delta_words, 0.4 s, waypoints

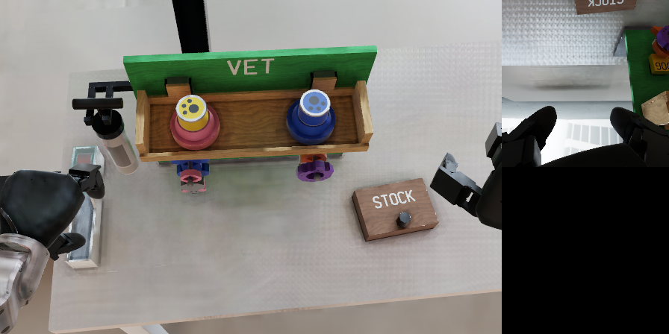R 259 544 272, -7 61 79, -100 0 -8, 55, tips -14 50 130, -16 114 128, -47 42 59. L -212 640 241, 18 96 20, 32 -25 91, 48, tips 10 55 126, 10 112 133, 45 42 55. Camera 776, 0 90 44, 100 0 0

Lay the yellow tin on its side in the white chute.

R right 0 open 5t500501500i500500500 L right 56 up 48 away 3 tipaway 21 cw 18 tipleft 16 open 7t500501500
